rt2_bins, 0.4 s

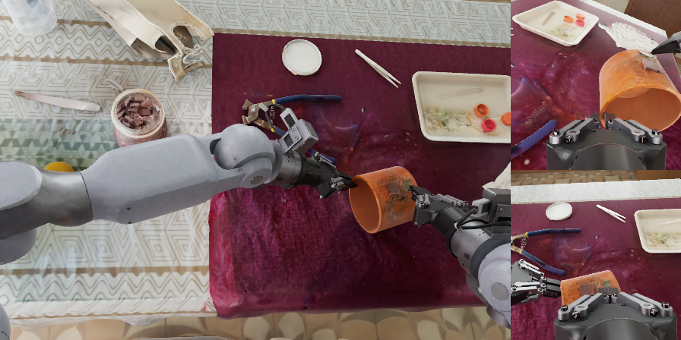R 414 -418 128, 67 1 -74, 1 -100 -1, 0. L 452 -342 36, 2 -83 -56, -92 -24 31, 7. Camera 161 -6 886, 35 -15 -93, -4 -99 14

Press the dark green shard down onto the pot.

0 127 128 127 128 128 128 255 128 128 128 128 128 128 244
